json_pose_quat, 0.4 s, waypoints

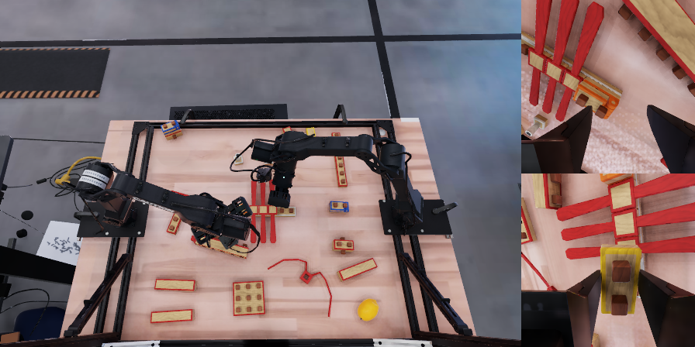R 34 -45 93, -41 13 -90, 89 -16 -43, 31. L -30 114 100, 29 -17 -94, -43 86 -29, 50. Camera -301 15 1024, 42 0 -91, -1 -100 0
{"right": {"position": [0.034, -0.045, 0.093], "rotation": [0.187, -0.753, -0.619, 0.121], "gripper": 0.031}, "left": {"position": [-0.030, 0.114, 0.100], "rotation": [0.123, -0.241, 0.955, -0.120], "gripper": 0.050}}

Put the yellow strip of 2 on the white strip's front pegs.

{"right": {"position": [0.030, -0.055, 0.087], "rotation": [0.131, -0.745, -0.649, 0.085], "gripper": 0.000}, "left": {"position": [-0.035, 0.134, 0.095], "rotation": [0.068, -0.305, 0.941, -0.130], "gripper": 0.049}}
